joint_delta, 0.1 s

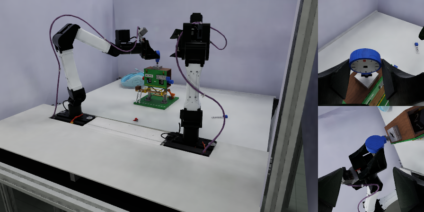R joints 18 77 75 -24 -27 88, 342 -75 331, 61 69 -40, -40 -17 -90, 90. L joints -28 81 54 28 23 1, 375 36 280, 63 -77 0, -77 -63 -2, 53. Camera -878 -591 513, 84 41 -36, 44 -90 0

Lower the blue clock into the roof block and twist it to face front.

R500500500500500500501 L504508495513507493484
